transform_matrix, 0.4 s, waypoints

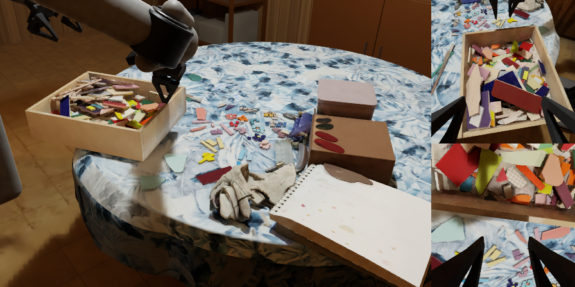R 460 18 134, -2 17 -99, 80 60 9, 51. L 354 324 251, 26 -75 -61, -95 -32 -1, 89. Camera -146 -783 605, 59 61 -53, 72 -70 1
right matrix: -0.605 0.796 -0.021 0.460 0.782 0.600 0.168 0.018 0.146 0.085 -0.986 0.134; gripper: 0.051
left matrix: 0.194 -0.946 0.261 0.354 -0.579 -0.325 -0.748 0.324 0.792 -0.006 -0.610 0.251; gripper: 0.089

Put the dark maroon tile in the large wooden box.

right matrix: -0.869 0.495 -0.014 0.414 0.495 0.868 0.039 -0.136 0.031 0.027 -0.999 0.109; gripper: 0.052
left matrix: 0.193 -0.946 0.260 0.354 -0.579 -0.323 -0.749 0.324 0.792 -0.006 -0.610 0.251
